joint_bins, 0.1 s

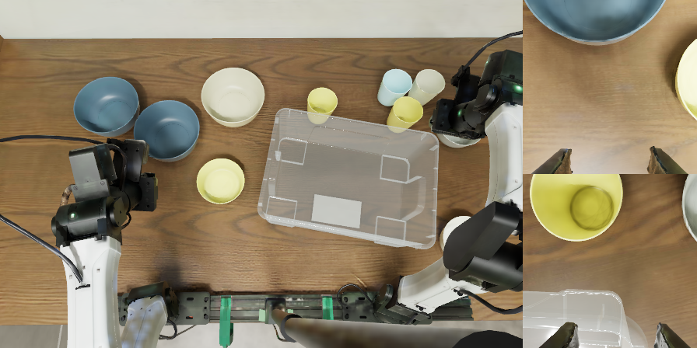R joints -19 102 92 -60 -7 -9, 392 -368 180, 34 0 -94, -17 -98 -6, 35. L joints 11 58 53 -54 10 14, 251 276 190, 52 -6 -85, -8 -100 2, 37. Camera 25 40 904, 32 -1 -95, 0 -100 1

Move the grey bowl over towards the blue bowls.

118 144 148 122 126 129 98 114 146 138 129 128 120 99
